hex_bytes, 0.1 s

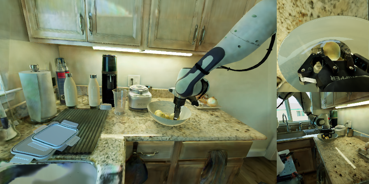R 281 385 673, -2 99 10, -28 9 -95, 54. Camera 427, 2 31 95, 100 -7 0

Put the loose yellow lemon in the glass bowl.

7FA8017F9800800800306
